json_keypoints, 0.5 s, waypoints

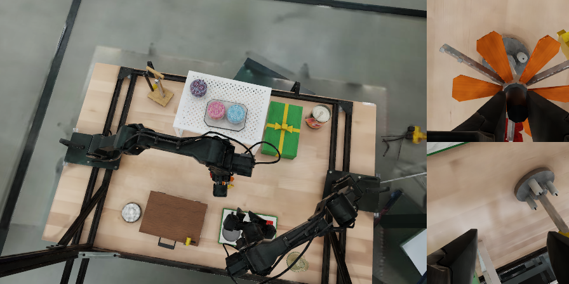R -143 -106 116, 64 28 -72, 7 91 41, 42. L -25 -11 158, -1 -14 -99, -100 -9 3, 11. Camera -198 -5 1147, 27 4 -96, 16 -99 0
{"right": {"points": [-219.7, -139.0, 202.3, -145.6, -133.7, 103.2, -141.2, -77.6, 128.7]}, "left": {"points": [-23.2, 6.1, 276.5, -40.5, -12.2, 158.1, -9.3, -9.4, 157.3]}}

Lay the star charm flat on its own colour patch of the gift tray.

{"right": {"points": [-210.0, -128.3, 192.5, -114.0, -114.1, 115.4, -129.6, -56.1, 131.6]}, "left": {"points": [-22.7, 6.5, 276.4, -35.0, -11.5, 158.0, -15.0, -9.9, 157.4]}}
